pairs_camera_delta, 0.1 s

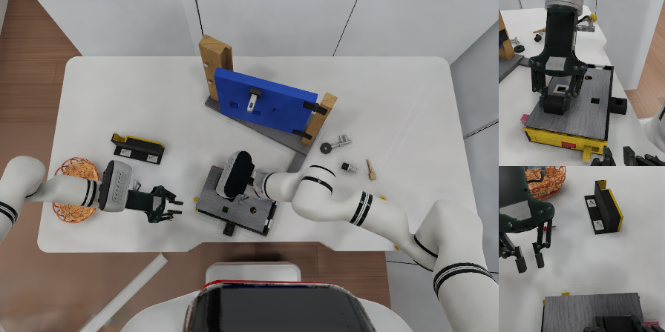R -70 43 818, -57 0 82, 34 -91 24, 32. L -183 104 785, 73 23 64, -8 96 -25, 17. Camera 872, 1 -25 -97

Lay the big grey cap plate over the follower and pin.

R: position x=+5 y=+2 z=+0 rotation rx=-0.4 ry=+0.0 rz=-0.1 grip=-32 | L: position x=+0 y=+0 z=+0 grip=-1
